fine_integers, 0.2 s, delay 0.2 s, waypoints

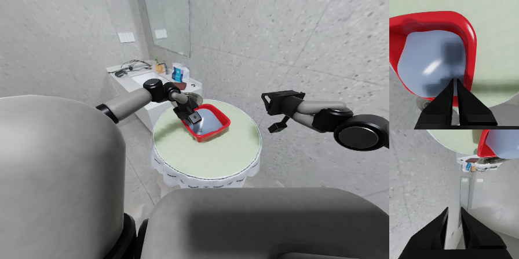R 461 -219 258, 96 19 -19, -19 98 -1, 26. L 506 77 96, 12 -22 -97, -47 85 -25, 7. Base. Camera 65 60 482, 70 -1 -71, -1 -100 0
46101,-21852,25812,-1785,17513,1349,2588,50573,7733,9605,-7634,29612,-3784,678,0,0,0

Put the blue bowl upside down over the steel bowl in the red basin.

46024,-21798,25895,-1921,17626,1358,2672,50175,7936,9805,-7634,29612,-3784,631,0,0,0
